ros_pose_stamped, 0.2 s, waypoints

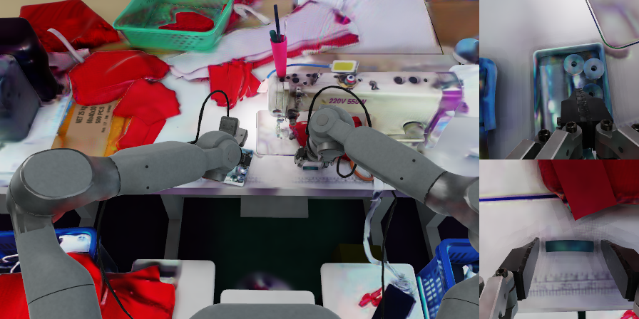R 653 -157 12, 26 -1 -97, -5 -100 0, 58. L 662 46 22, 48 -12 -87, -26 -97 -1, 0. Camera 14 12 990, 56 3 -83, 2 -100 -2
right_pose: {position: {x: 0.6531, y: -0.1569, z: 0.0119}, orientation: {x: 0.991, y: -0.027, z: 0.132, w: 0.003}}
right_gripper: {position: 0.0583}
left_pose: {position: {x: 0.6625, y: 0.0465, z: 0.0218}, orientation: {x: 0.958, y: -0.126, z: 0.255, w: 0.030}}
left_gripper: {position: 0.0000}

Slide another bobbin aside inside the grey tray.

right_pose: {position: {x: 0.6529, y: -0.1571, z: 0.0116}, orientation: {x: 0.991, y: -0.027, z: 0.132, w: 0.003}}
left_pose: {position: {x: 0.6640, y: 0.0437, z: 0.0178}, orientation: {x: 0.959, y: -0.125, z: 0.253, w: 0.030}}
